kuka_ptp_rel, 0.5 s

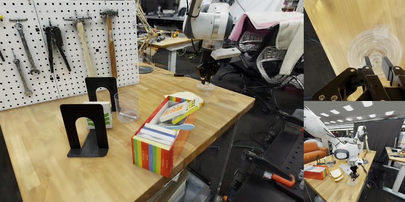R joints 20 53 -42 -109 57 141 -41, 563 -231 47, 3 -1 -100, 32 95 0, 25. Camera 132 528 392, 65 -59 -48, -68 -74 -1

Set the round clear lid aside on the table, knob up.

PTP_REL {A1 -0.60, A2 2.22, A3 0.39, A4 2.22, A5 0.82, A6 -0.18, A7 0.46}
GRIP(0.0)
